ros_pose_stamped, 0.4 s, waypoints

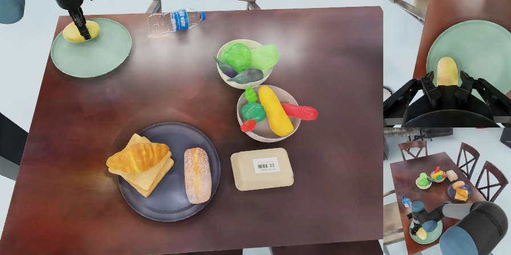R 390 283 48, -5 13 -99, 35 -93 -14, 72. Camera 702 -400 630, 4 45 -89, 100 -6 1
pose: {position: {x: 0.3900, y: 0.2833, z: 0.0478}, orientation: {x: -0.982, y: -0.178, z: 0.012, w: 0.067}}
gripper: {position: 0.0725}

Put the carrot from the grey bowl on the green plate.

pose: {position: {x: 0.3937, y: 0.2776, z: 0.0880}, orientation: {x: -0.983, y: -0.171, z: 0.010, w: 0.068}}
gripper: {position: 0.0726}
